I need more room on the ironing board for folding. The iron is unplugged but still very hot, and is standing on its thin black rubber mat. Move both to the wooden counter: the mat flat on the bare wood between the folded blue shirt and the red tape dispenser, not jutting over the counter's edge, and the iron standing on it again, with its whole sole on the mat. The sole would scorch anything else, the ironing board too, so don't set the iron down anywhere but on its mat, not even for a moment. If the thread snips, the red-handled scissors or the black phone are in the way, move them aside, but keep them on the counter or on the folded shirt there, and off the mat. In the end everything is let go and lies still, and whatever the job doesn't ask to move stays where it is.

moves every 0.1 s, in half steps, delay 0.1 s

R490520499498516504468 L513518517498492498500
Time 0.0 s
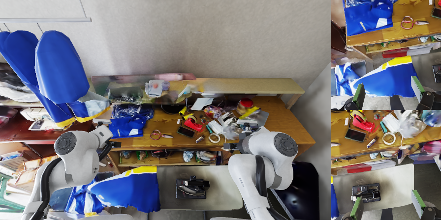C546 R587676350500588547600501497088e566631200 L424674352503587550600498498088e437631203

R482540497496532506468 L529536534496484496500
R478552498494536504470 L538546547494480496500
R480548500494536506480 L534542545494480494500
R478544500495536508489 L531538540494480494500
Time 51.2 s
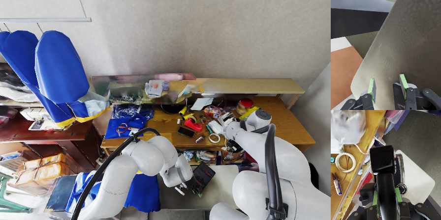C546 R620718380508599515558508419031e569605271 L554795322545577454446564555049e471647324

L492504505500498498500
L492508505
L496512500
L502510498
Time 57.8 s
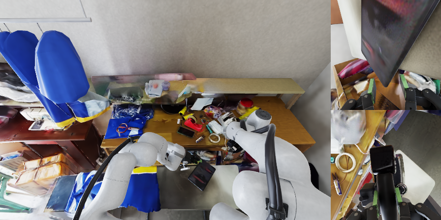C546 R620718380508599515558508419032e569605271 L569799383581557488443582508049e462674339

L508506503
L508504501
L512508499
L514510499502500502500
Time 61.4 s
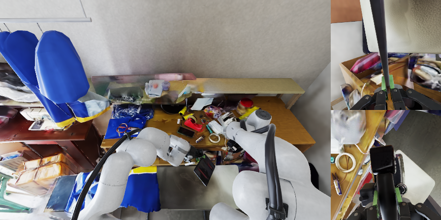C546 R620718380508599515558508419032e569605271 L571773385580559490442581509008e461655333

L472454506
L474464506
L469460515
L458444521
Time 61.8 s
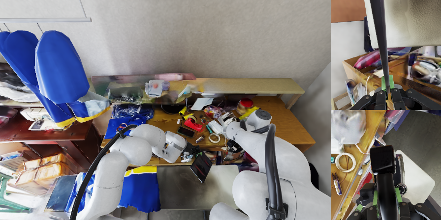C546 R620718380508599515558508419032e569605271 L565765388580559490442581509008e456648331

L454448522500498496492
L456460526502496496492
L472470520
L470470522502498496492
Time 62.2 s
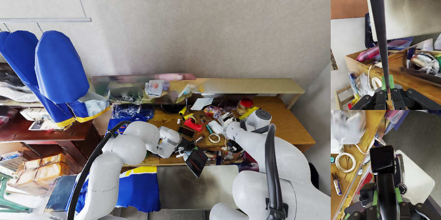C546 R620718380508599515558508419032e569605271 L556756394582557492443582508008e451642329

L462472529504496498492
L451464542504496496492
L451462538504496494492
L455468538504496496492
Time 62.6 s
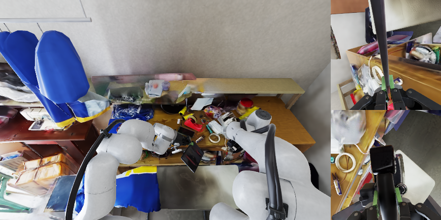C546 R620718380508599515558508419032e569605271 L547751401583556496444583509008e446639328

L455468540504496496492
R477502516500496500490 L455468540504496494492
R452504530500492500490 L453474544504496494492
R437506543500490500490 L456480546504494494492
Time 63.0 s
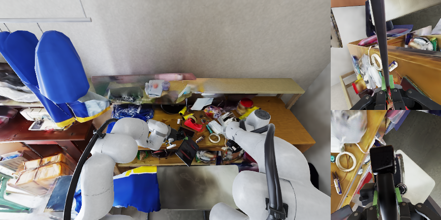C546 R615718383507599515561508421032e569605272 L537746410584554501446584509008e442638328

R443506541500492500490 L460482549506494494492
R455506536500492500490 L462490551506494494492
R453506536500492500490 L460496553506494494492e491514511
R445504539500492500490 L462496555506494494492
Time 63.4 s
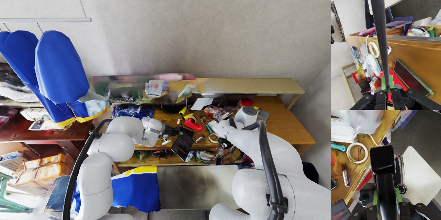C546 R604719390506599516566508425032e570606275 L527745421585552508448585510008e438640330

R445504539500492500490 L462494555506494494492
R449504538500490500490 L462496555506494494492
R449506538500490500490 L460496555507494491492
R447506538500492500490 L460494555507494491492
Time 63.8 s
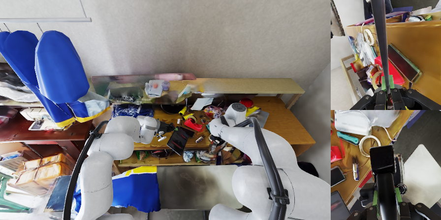C546 R592720398505599516572508431032e572607280 L519746433586549514450586511008e436644332

R445504539500492500490 L462494557506492494492
R447504538500492500490 L460494557506492494492
R449504538500492500490 L462496555506494494492
R447506536500492500490 L460496555507494491492
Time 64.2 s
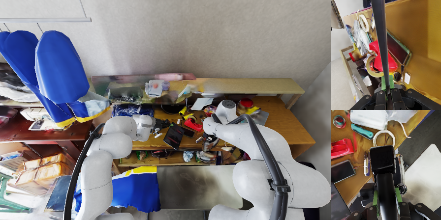C546 R581721406504599517576508436032e574609285 L510746444587545521452587512008e432650336

R445506537498492500490 L460494557507494493492
R445504537498492500490 L460496555506494494492
R447504540500492500490 L462496555506494494492
R447504540500490500490 L464506549504496494492
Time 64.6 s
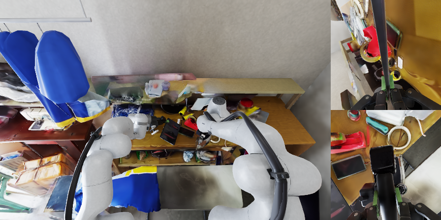C546 R569722413503599517580508441032e576611292 L501747456587541528454588513008e430657339

R445506537500490500490 L465514543504496494492
R466502523 L480508524
R474500520500496500490 L483510517
R475502518 L485512515
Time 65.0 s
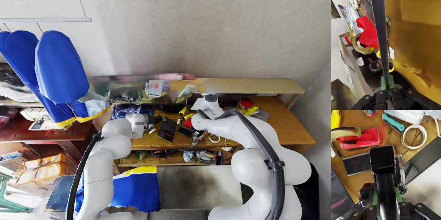C546 R562723418502599517583508445032e577614298 L496750461587539530456589513008e428664341

R464504523500496500490 L481518518
R471504516 L489510511
R492500505 L493502509
L493504509
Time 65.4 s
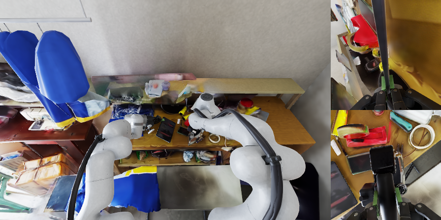C546 R557723421502599517584508446032e577616301 L493754464587539530456589513008e428669342

L491510509
R494498500 L491508507
L493502507
L493502507
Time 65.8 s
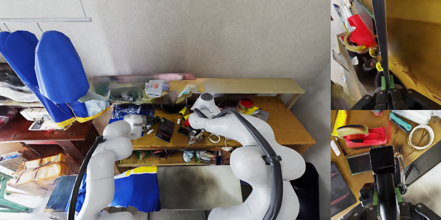C546 R556723421502599517584508446032e577616301 L491757465587539530456589513008e428672343

L493504507
L494502504
L498496504
L498496502
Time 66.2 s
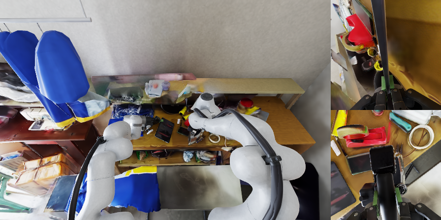C546 R557723421502599517584508446032e577616301 L491759465587539530456589513008e427674343

L498496502
L498496502
L498494502
L500494502
hold
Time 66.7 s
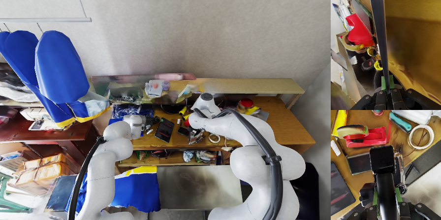C546 R556723421502599517584508446032e577616301 L490758466587539530456589513008e428674343

hold
hold
L496512502489496509522
L490526505475492518522
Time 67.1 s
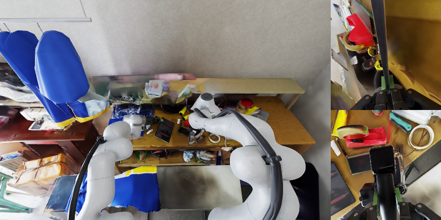C546 R556723421502599517584508446032e577616301 L490759466586541530455589510009e429674343

L492530505470492524521
L492528505470494522511
L484530503472494524500
L480528502474494524500
